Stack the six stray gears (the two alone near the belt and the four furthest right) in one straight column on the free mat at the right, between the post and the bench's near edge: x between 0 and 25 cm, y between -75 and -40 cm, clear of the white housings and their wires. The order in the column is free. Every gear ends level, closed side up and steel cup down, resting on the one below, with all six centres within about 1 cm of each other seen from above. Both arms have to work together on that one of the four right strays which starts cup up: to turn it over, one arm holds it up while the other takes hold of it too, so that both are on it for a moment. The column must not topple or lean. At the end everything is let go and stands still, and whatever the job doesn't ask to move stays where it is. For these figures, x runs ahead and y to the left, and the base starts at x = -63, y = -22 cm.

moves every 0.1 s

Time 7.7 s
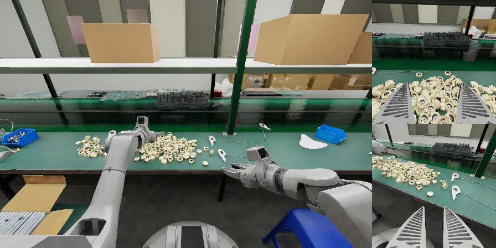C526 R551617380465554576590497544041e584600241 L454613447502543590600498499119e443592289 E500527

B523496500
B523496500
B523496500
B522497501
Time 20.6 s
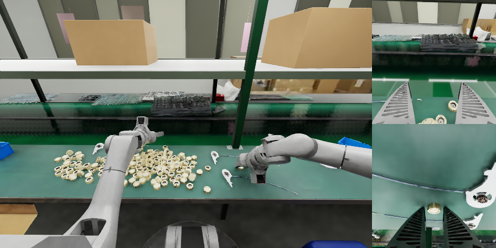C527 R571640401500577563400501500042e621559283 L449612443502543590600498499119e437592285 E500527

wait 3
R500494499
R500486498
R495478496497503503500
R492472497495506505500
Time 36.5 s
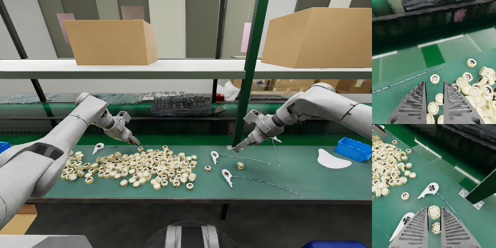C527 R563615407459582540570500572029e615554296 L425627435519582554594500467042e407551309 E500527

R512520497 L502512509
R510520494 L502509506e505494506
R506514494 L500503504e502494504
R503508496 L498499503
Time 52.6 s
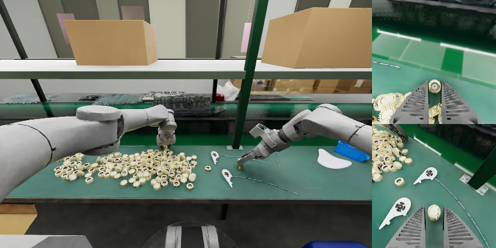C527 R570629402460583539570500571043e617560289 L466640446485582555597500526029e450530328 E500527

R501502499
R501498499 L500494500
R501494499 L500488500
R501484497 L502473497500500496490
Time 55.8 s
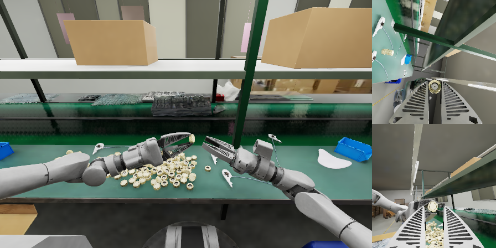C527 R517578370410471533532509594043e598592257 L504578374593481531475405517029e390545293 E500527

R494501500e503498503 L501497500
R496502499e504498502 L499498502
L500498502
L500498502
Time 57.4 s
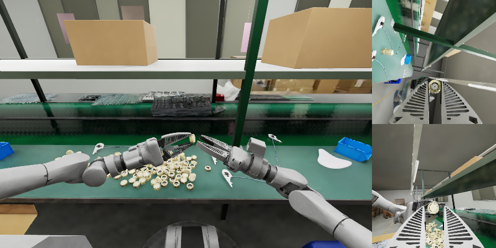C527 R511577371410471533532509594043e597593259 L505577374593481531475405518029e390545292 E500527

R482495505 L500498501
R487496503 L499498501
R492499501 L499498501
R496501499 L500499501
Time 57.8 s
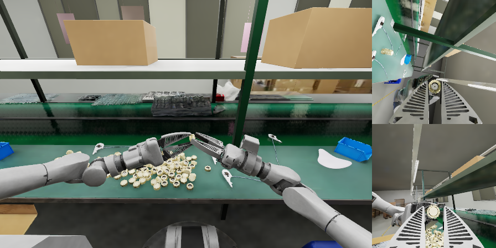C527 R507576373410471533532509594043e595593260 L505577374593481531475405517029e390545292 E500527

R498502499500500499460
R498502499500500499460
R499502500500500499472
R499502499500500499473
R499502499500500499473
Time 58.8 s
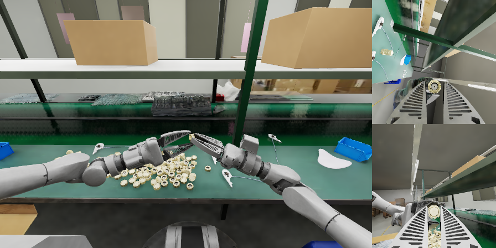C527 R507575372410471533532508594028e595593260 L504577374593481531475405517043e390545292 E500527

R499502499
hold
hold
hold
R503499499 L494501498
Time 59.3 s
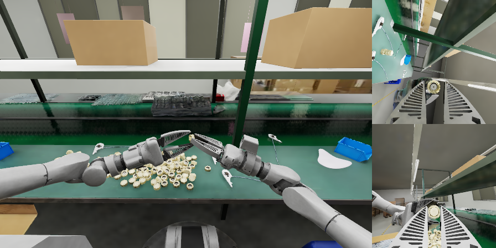C527 R506576372410472533532508594028e596593260 L504577374593481531475405517045e390545292 E500527

R507498498 L489502496
R514498499 L482508495501500501500
R519499501499500500490 L479512495502501502500
R523505507496502495490 L488517500506502508500
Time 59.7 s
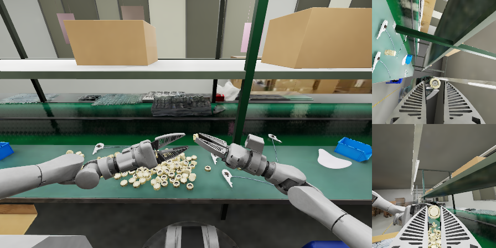C527 R512575372410473533532508594028e599591260 L499580372594483530478404515045e389544292 E500527

R525510512494503490490 L498520505509504513500
R524511513493503487490 L504518509512504516500
R524511514493504486490 L506516510513505517500
R523512515493504486490 L507514511513505517500
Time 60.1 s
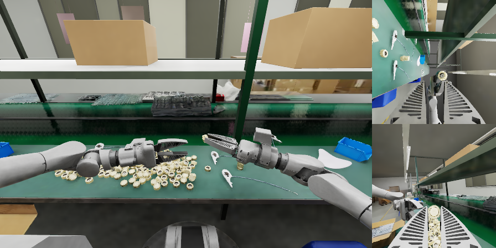C527 R520579378409490539538510592028e608585259 L500588374597498522498400502045e390542294 E500527

R523513514492504486490 L508513512513504516500
R523512515492504486490 L509514511513504517500
R522512515493504486490 L510513510513505517500
R522510517493504486490 L511511511513505516500
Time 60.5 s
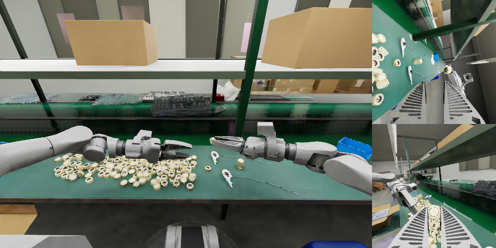C527 R530586384412515545547513588028e618574262 L504596378596521517524405482045e392537298 E500527

R523509517493504486490 L511512511513505516500
R523508518493504486490 L512512510513505517500
R522508518493504486490 L512511510513505517500
R521508517493504487490 L512510510513506516500e507497509
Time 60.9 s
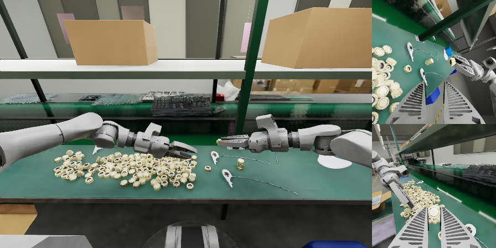C527 R538591390418534547553512584028e622567267 L508602381591539516542416467045e393534302 E500527

R522507518494504487490e500489523 L512511511513506516500e508498510
R523508518494504486490e497491526 L513516506512506517500
R521508518493504486490 L512515505512506517500
R521507518493504486490 L512513507513506517500
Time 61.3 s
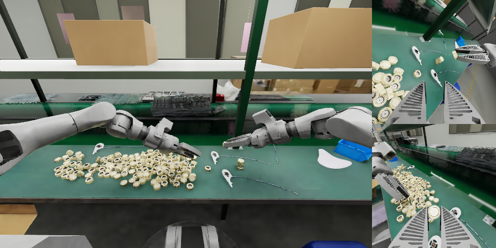C527 R547599396432557545560509579028e621562278 L512609386579559519558438447045e398533307 E500527

R522504521494505487490 L512514507513506517500
R522504521494505487490 L513514506512506517500
R521505520494504487490 L513514507512506517500
R520504519494504487490 L513513507512506517500
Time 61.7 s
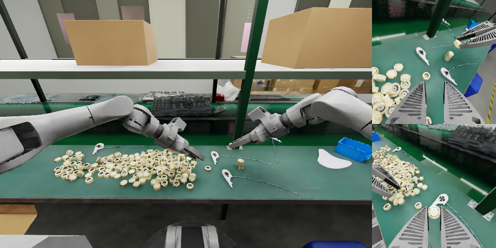C527 R556605402447574542566505575028e617558290 L516615389564573525566464434045e404531312 E500527

R520503519494505487490 L513513507512506517500
R518504517496504490490 L513514507513506517500
R516505515497502493490 L513514507513506517500e525504516
R513512506498501496490 L515519507510505513500
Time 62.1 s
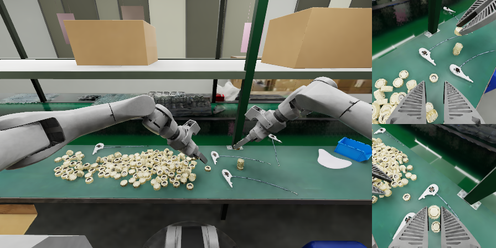C527 R564610407460583539570500572028e613555298 L520621393548581534567492426045e413531319 E500527

R509513501 L517525508507504510500
R507513497 L512524507503502506500
R506511497 L509516505
R502505499 L504509503
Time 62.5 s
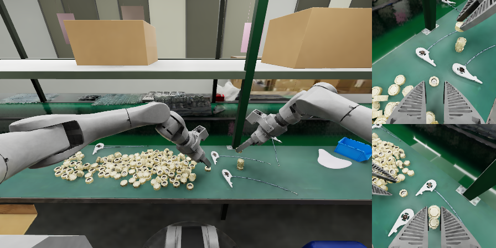C527 R566615407461584539570500571028e614556297 L524628395543582537565500424045e420534322 E500527

L501505501
L499502501
R499498500 L499502501
R499498500 L499502501
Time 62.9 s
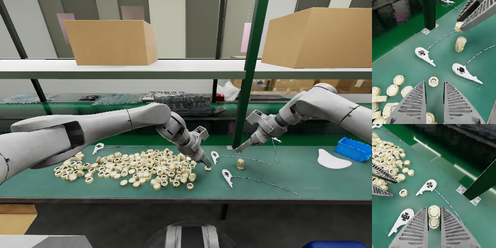C527 R566615406461584539570500571028e614556297 L525629395543582537565500424045e421534322 E500527

L499502501
L498502501
L498502501
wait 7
R502504498 L502505502
R504508497 L503510504
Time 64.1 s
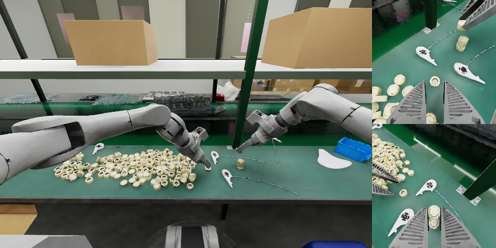C527 R567615406461583539570500571028e614556296 L524631396543582537565500424045e422535322 E500527

R508518493 L508518505
R510525490 L511523507
R509524490 L511519505
R506519492 L509513504
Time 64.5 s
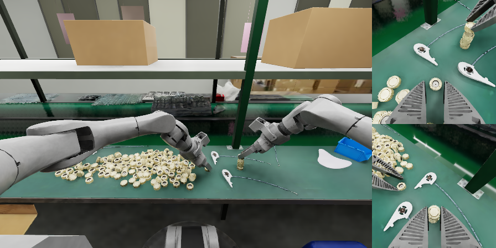C527 R569622404461583539570500571028e616559292 L527638399543582537565500424045e426537324 E500527

R503512496 L506507502
R502509497 L504504500
R501504499500501501517 L503501500500500499460
R502502499500501501517 L502500500500500499460
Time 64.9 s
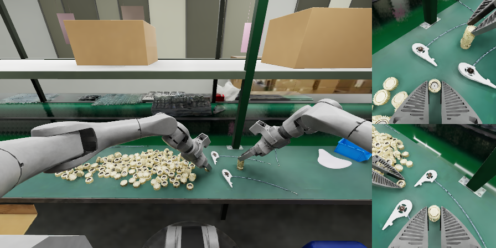C527 R570626403460583539570500571029e616560290 L528640399543582537565500424029e427538324 E500527

R502502499500500500516 L501500500500500500472
L500499500500500500472
L500499500500500500472
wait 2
R501497500 L501493499
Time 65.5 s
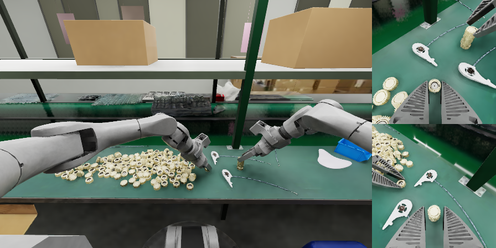C527 R570626402460583539570500571043e617560289 L528640399544582537565500424029e427538324 E500527

R501493500 L501487499
R501483498 L500475499497499496490
R500476496 L498467498494498492490
R492472493503499505500 L494468497491497488490
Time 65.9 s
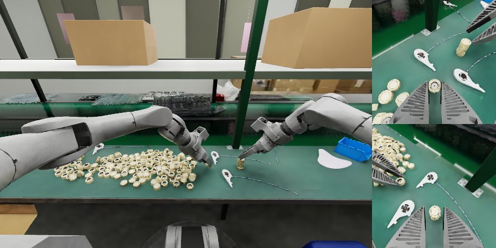C527 R569619401459582540570501571043e618558288 L529631399550580533566490426029e423536323 E500527

R486474489506497510500 L493474495489496485490e476502489
R484484483507496512500 L490477495488495484490e475506487
R483489481506496513500 L488484490487494484490
R482491480506495514500 L487484490487494484490
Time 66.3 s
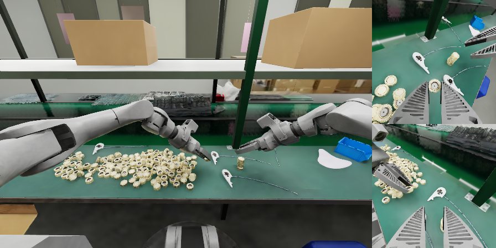C527 R562608397442568545565505576043e624557278 L526620396566572524565463434029e414537318 E500527

R482490480507495514500 L487482492487494483490
R481491479507496514500e503512468 L487481493487494483490
R480492479506496514500e498519471 L486481493488495483490
R476499475505495515500 L486481493488495483490
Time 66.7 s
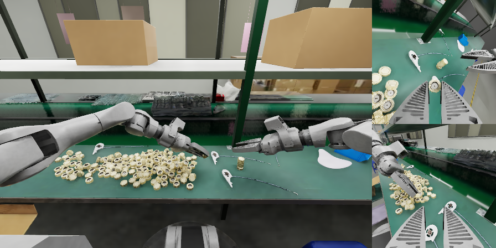C527 R554601391428549548559508580043e625561266 L522612392580557517557437447029e407538313 E500527

R477494478506495515500 L487481493487494484490
R478491481506495515500 L487482492487494484490
R478489482507496516500e485528483 L486483490487495484490
R478486484508496516500e482531484 L486484489487495483490
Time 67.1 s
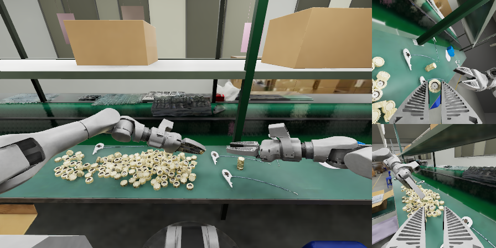C527 R545595383416528546551511585043e622569259 L518603389591539515542417464029e402541309 E500527

R478489482507496516500 L487483489487494483490
R479487484507496515500 L486484488487494484490
R478488484507496515500 L486484488487495484490
R478487485508496515500 L487484488487495483490
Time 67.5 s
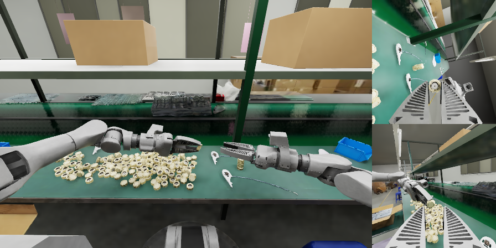C527 R536589376410504542543512590043e614580255 L513595385597519517523404482029e398545303 E500527

R478486486508496515500 L487484489487495483490
R477485487508496516500 L487484488487495484490
R477483488508496516500 L487483487487495483490e492516481
R477483489507496514500 L488483485488496483490e492516480
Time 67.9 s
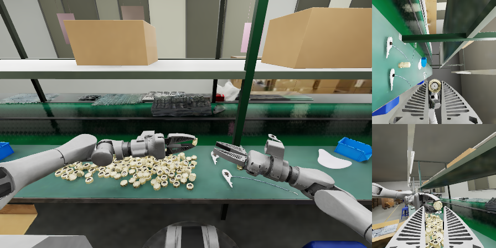C527 R527584370408481536534510593043e604589255 L508586382597499523499400500029e395549297 E500527

R477483490507497512500 L490487483487496483490
R476485497505499508500 L491483484487496484490
R476488503502500504500 L491482485488496484490
R481491505e500499506 L496486488493497490490
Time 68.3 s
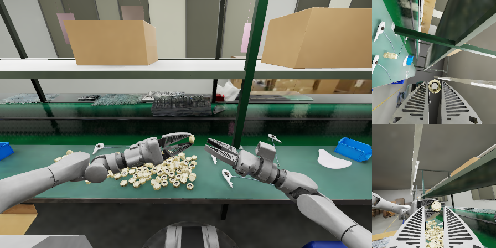C527 R518580369410471533532509594043e597593256 L504579376594482530477404515029e392553290 E500527

R486494504e503498506 L501490490496498496490
R495494504 L501493495
R498495502 L500498498
R499498501
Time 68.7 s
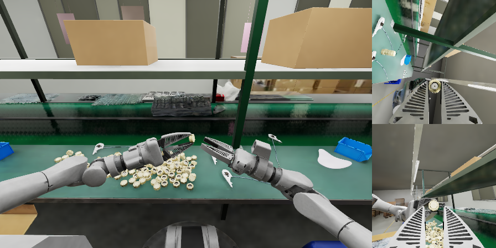C527 R516579370410471533532508594043e597593257 L505577374593481531475405517029e390553287 E500527

hold
L500498500
hold
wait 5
R497499501
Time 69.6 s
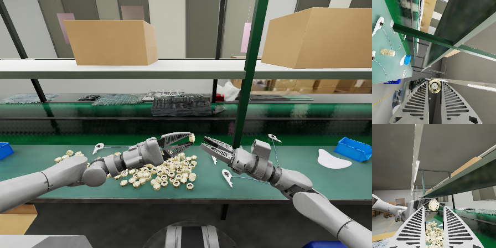C527 R516579370410471533532508594043e597593257 L505577374593481531475405517029e390552287 E500527

R493498502
R485496504
R478495506
R481495505
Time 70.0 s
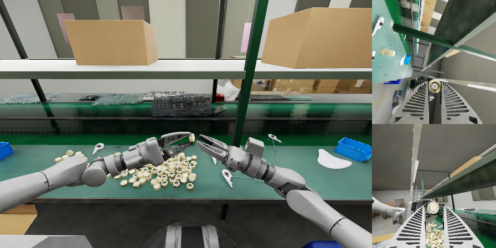C527 R510577372410470533532509594043e595593259 L505577374593481532475405517029e390552287 E500527

R486495504
R489497502
R491498501
R494499500
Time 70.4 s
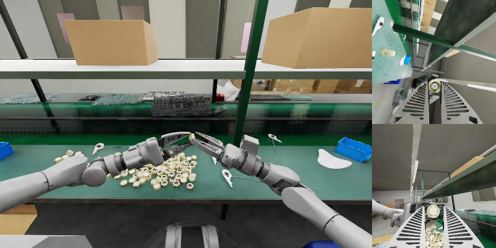C527 R507575373411470533532509594043e594594261 L505577374593481532475405517029e390552287 E500527

R497500499
R498501499500499499460
R498502499500499499460
R499502500500500499472
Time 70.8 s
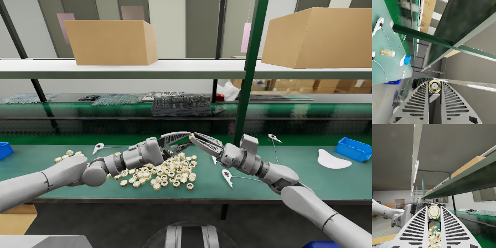C527 R506575373410470533532508595028e594594261 L504577374593481532475405517029e390552287 E500527

R499502500500500499473
R499502500500500499473
R499503500
R499503499
R499502499
R499502500
R499502500
R499503499
R499503500 L500500500500501500518
R499502500 L500500500500501500518
R499502500 L501500500500500500517
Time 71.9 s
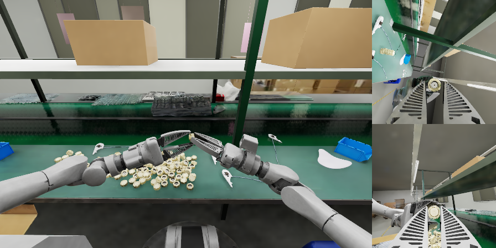C527 R506575373410470533532508594028e594594261 L504577374593481531474405517042e390553287 E500527

R499502499
R499502499
R499502499 L499501502
R499502499 L499501502
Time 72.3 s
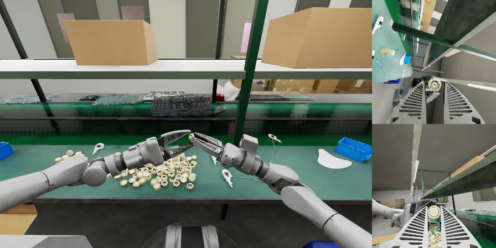C527 R506575373410470533532508594028e594593261 L505577374593481531475405517045e390552287 E500527

R505500497 L497501501
R511498496 L495502500
R521501502498501496490 L489502498
R528506508495502493490 L485504496
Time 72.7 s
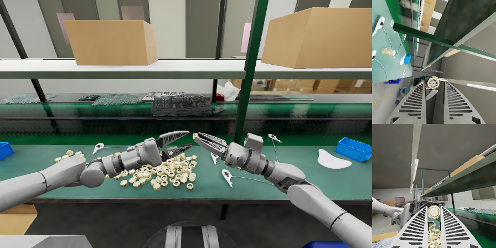C527 R512575374409474534533508594028e599591260 L502577373593481531474405517045e389552286 E500527

R532511514492503487490 L478505495
R531515517490504483490 L474506493
R531516518490505481490 L469507491
R530517518490505481490 L466508490
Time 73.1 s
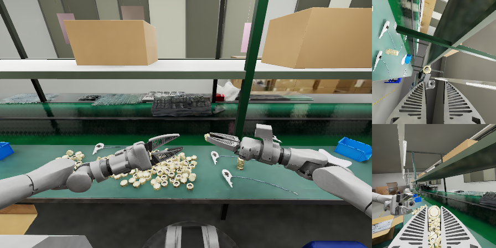C527 R524581381409500542541512590028e612581261 L492579369593480531474405517045e387550284 E500527

R529517518490505481490 L467508491
R530515520490506481490 L470507492
R530513521490506481490 L476506494
R530512521491505481490 L480505496
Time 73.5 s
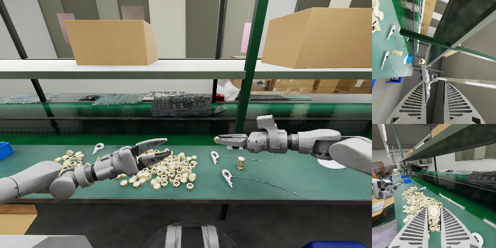C527 R536588389417530547552513585028e621569266 L482582366593481531475405517045e386548281 E500527

R529512521491505481490 L487503497
R530511522491505481490 L491502499
R530509523491505481490e496485537 L495501500
R531507526492506481490e491487540 L497500501
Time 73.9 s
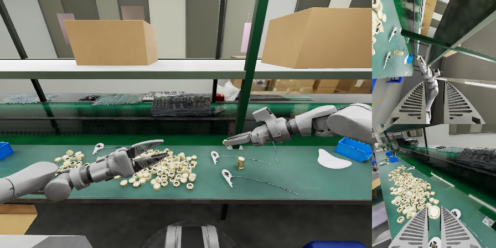C527 R546596396430554546559510580028e622562277 L480582365593481531475405517045e385548281 E500527

R528507524492506483490 L498500501
R528505524492506483490 L498500501
R528506524492506483490
R526505524492506483490
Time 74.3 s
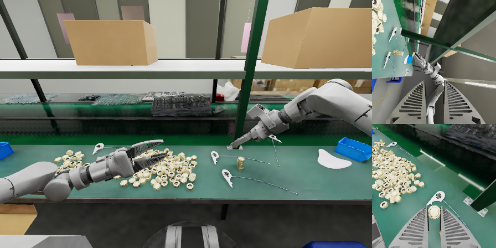C527 R558604403450576541567504574028e617556293 L479582365593481531475405517045e385548281 E500527

R521508517495504489490
R516509511499502495490
R512515502
R507515497
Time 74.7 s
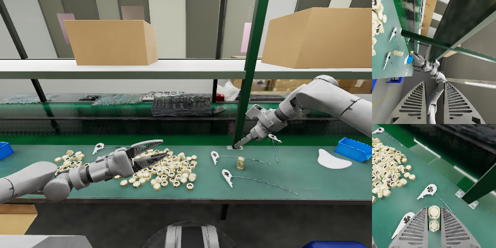C527 R565609408460583539570500571028e614554299 L479582366593481531475405517045e385548281 E500527

R505510496 Le500496504
R502503498 Le500496504
L500497502
L500498501
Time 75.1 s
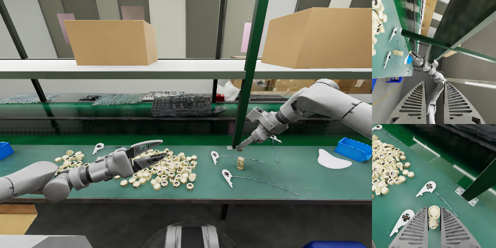C527 R566612407461583539571500571028e614555297 L479582365593481531475405518045e385547282 E500527

hold
hold
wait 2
R501504498
R503508496
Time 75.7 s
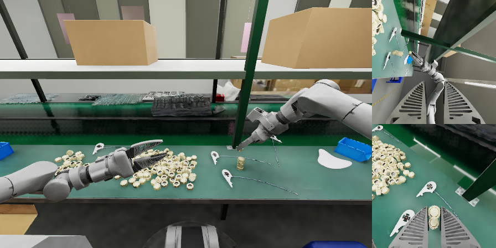C527 R566612406461583539570500571028e615555296 L479582366593481531475405517045e385547282 E500527

R507518492
R510525490
R509525490
R506519493
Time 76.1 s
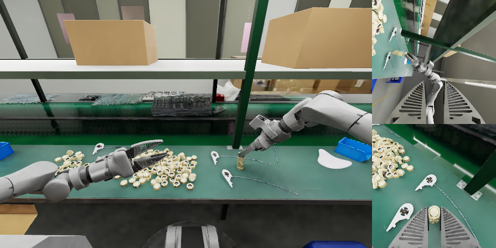C527 R569620403461583539570500571028e616558292 L479582366593481531475405517045e385547282 E500527

R503512496
R502508498
R502504499500500500517
R501501500500500501517
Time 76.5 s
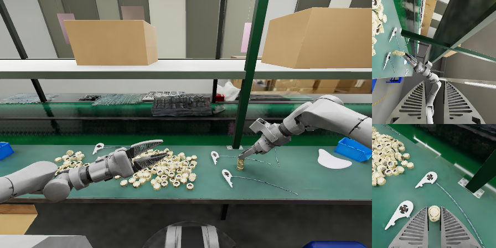C527 R570623402460583539570500571034e617559290 L479582366593481531475405517045e385547282 E500527

R501500500500500500516
hold
R502501500
R502501500
hold
R502496500
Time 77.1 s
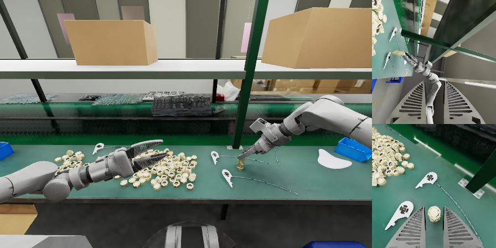C527 R570622402460583539570500571043e617558290 L479582366593481531475405517045e385547282 E500527

R502492500
R503479498
R504469497
R508457495
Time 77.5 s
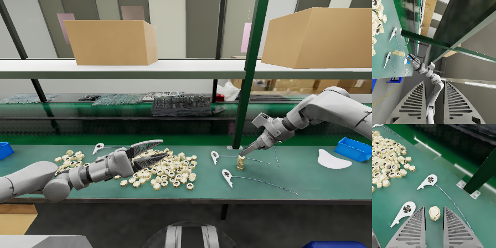C527 R571614401460583539570500572043e619555291 L479582366593481531475405517045e385547282 E500527

R511451492
R513455491
R513461491
R510474493
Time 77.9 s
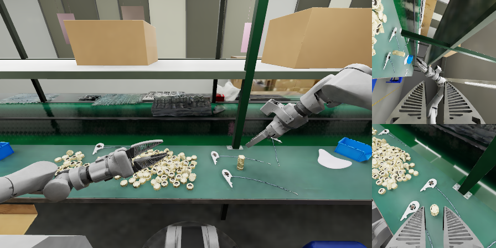C527 R575599397460583539570500572043e622548290 L479582366593481531475405517045e385547282 E500527

R507482496
R503491498
R501496500
hold
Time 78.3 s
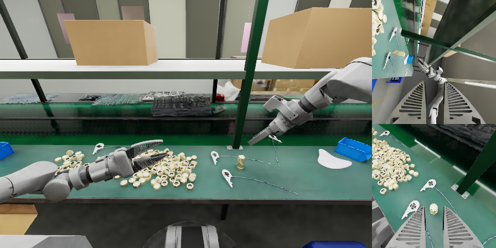C527 R576596397461583539570500571043e623546289 L479582366593481531475405517045e385547282 E500527

hold
hold
hold
hold
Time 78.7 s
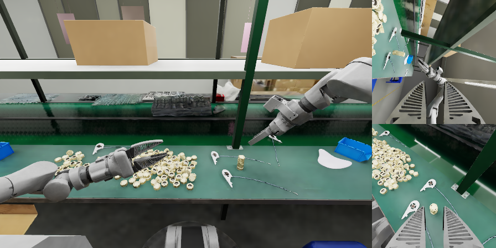C527 R576596397461583539570500571043e623546289 L479582366593481531475405517045e385547282 E500527

hold
hold
hold
hold
